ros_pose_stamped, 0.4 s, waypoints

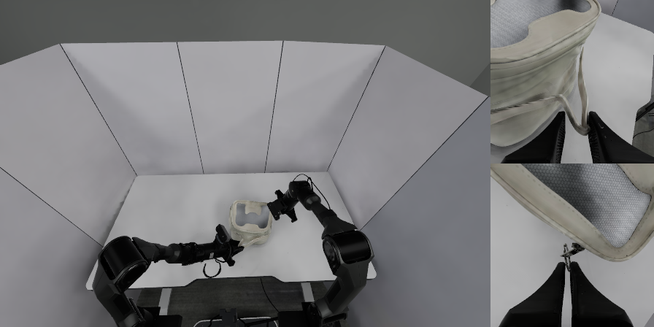R 358 -215 134, 15 15 -98, 90 38 20, 4. L 230 -31 91, 30 -82 -50, -87 -44 20, 21. Camera -89 -34 904, 70 -3 -71, -3 -100 1
right_pose: {position: {x: 0.3578, y: -0.2151, z: 0.1345}, orientation: {x: 0.545, y: 0.832, z: 0.105, w: 0.020}}
right_gripper: {position: 0.0037}
left_pose: {position: {x: 0.2304, y: -0.0312, z: 0.0915}, orientation: {x: 0.762, y: -0.409, z: 0.374, w: 0.334}}
left_gripper: {position: 0.0209}

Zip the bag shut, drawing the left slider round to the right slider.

right_pose: {position: {x: 0.3697, y: -0.2267, z: 0.1366}, orientation: {x: 0.541, y: 0.834, z: 0.106, w: 0.042}}
right_gripper: {position: 0.0000}
left_pose: {position: {x: 0.2265, y: -0.0344, z: 0.0934}, orientation: {x: 0.743, y: -0.436, z: 0.370, w: 0.346}}
left_gripper: {position: 0.0081}
